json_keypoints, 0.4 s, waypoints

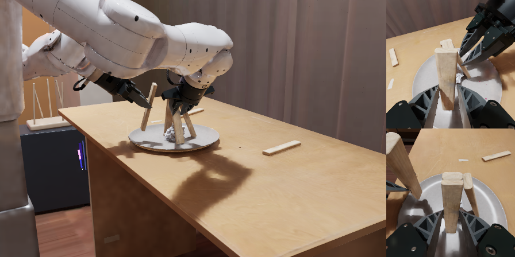R 442 -53 91, 0 69 -73, 100 0 1, 24. L 369 -4 113, 77 -7 -64, -21 -97 -16, 24. Camera -84 -1067 370, 47 84 -27, 87 -49 -1
{"right": {"points": [441.4, -135.0, 177.9, 419.8, -52.8, 90.4, 463.4, -52.6, 90.7]}, "left": {"points": [276.7, 4.0, 189.2, 364.3, -25.0, 109.4, 373.5, 17.3, 116.2]}}

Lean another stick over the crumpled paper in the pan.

{"right": {"points": [441.4, -135.1, 177.7, 431.5, -52.9, 90.3, 451.5, -52.8, 90.4]}, "left": {"points": [287.7, -16.5, 177.8, 377.3, -30.1, 98.5, 379.4, -10.3, 100.1]}}
